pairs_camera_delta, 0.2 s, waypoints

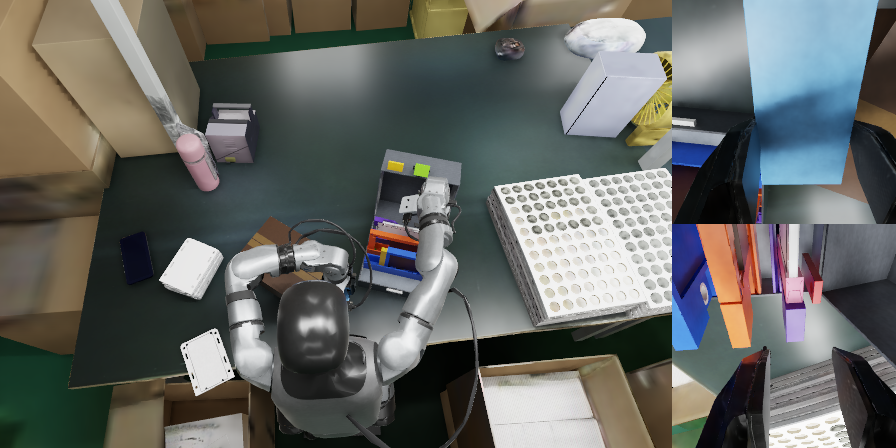R 266 1 1063, 25 44 86, 26 -89 38, 33. L 11 169 1034, 8 51 85, -98 -11 17, 48. Camera 1120, -2 -47 -88

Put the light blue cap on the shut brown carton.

R: position x=-5 y=+0 z=-6 rotation rx=+1.0 ry=-2.8 rz=+1.3 grip=+1 | L: position x=-14 y=-10 z=-1 rotation rx=+0.4 ry=+0.1 rz=-0.5 grip=-11
